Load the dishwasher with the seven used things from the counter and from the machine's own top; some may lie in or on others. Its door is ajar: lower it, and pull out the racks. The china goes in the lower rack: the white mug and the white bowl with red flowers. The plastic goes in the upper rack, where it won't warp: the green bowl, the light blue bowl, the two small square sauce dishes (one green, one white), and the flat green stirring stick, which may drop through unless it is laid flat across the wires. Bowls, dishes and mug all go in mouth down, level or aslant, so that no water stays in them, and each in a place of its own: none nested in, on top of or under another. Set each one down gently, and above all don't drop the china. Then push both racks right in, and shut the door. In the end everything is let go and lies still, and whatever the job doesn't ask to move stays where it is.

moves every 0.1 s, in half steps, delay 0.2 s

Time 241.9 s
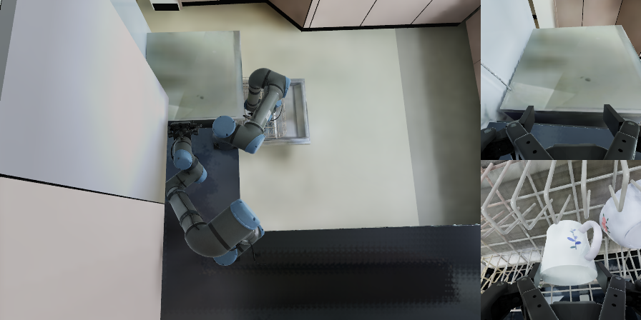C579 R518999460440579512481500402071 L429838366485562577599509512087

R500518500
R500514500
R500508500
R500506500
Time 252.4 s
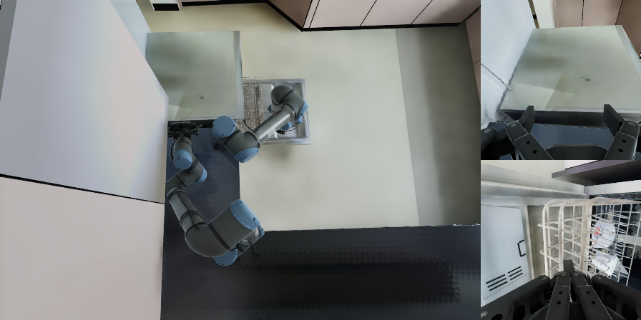C579 R546999427424564505436424497000 L429838366485562577599509512087

R468500496500500506500
R462500495500500506500
R460500495500500506500
R470500496
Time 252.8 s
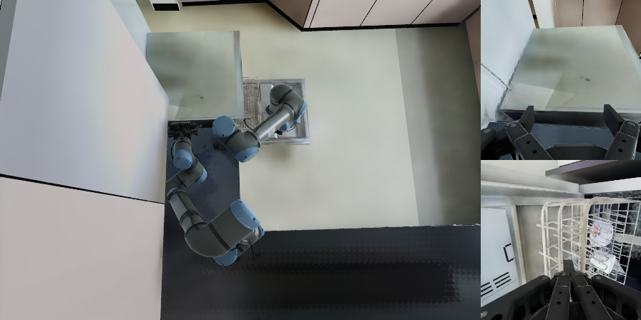C579 R542999427422563506437422497000 L429838366485562577599509512087

R470500496500502504500
R468500496500502504500
R460500495502502506500
R460500495500500506500
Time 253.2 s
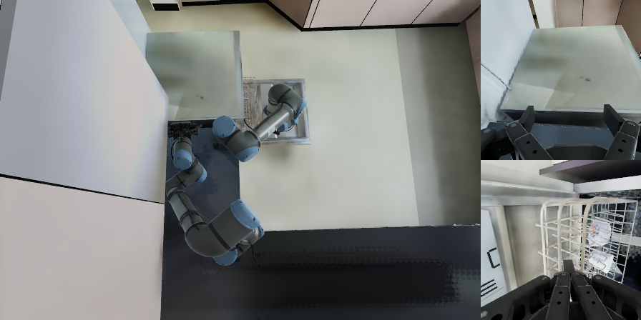C579 R536999427421561506439421497000 L429838366485562577599509512087

R470500496
R470500496500500504500
R468502496502502506500
R462500495500502506500
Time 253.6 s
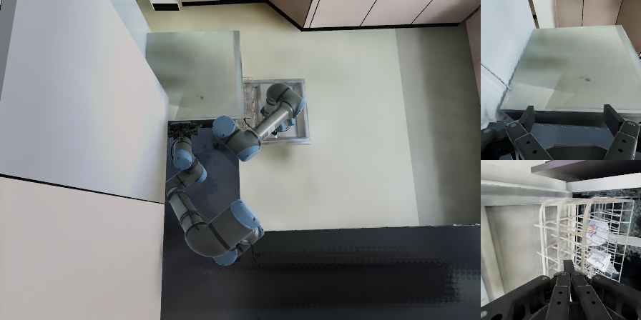C579 R530999427419559507441419497000 L429838366485562577599509512087

R462500495500500506500
R470500494
R470500496500500504500
R468500496500502506500
